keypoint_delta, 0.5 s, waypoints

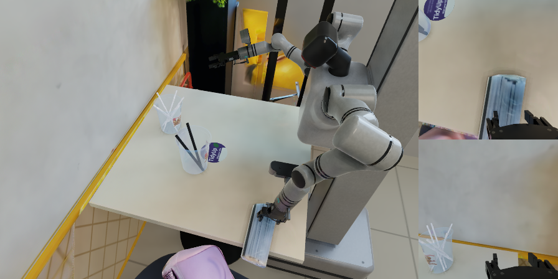R 11 765 1283, -95 30 0, 0 1 100, 64. L 200 895 506, -14 98 17, 98 16 -12, 56. Camera 963, 0 71 70, 100 0 0

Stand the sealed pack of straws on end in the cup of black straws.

L577538406367489503394406503
